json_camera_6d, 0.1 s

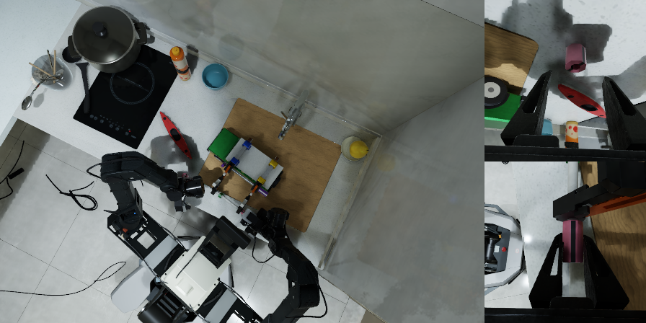R 16 209 1385, -58 -32 75, 61 -78 13, 18. L -231 72 1402, 0 -20 98, -100 -3 0, 48. Camera 1458, 1 -16 -99
{"right": {"position": [0.016, 0.209, 1.385], "rotation": [-0.548, -0.529, -0.649, 0.607, -0.784, 0.126], "gripper": 0.018}, "left": {"position": [-0.231, 0.072, 1.402], "rotation": [-0.025, 0.980, 0.198, -1.000, -0.025, -0.002], "gripper": 0.048}}

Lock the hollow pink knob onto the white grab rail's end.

{"right": {"position": [0.016, 0.209, 1.385], "rotation": [-0.547, -0.529, -0.649, 0.607, -0.784, 0.127], "gripper": 0.000}, "left": {"position": [-0.233, 0.070, 1.409], "rotation": [-0.031, 0.982, 0.188, -1.000, -0.030, -0.005], "gripper": 0.041}}
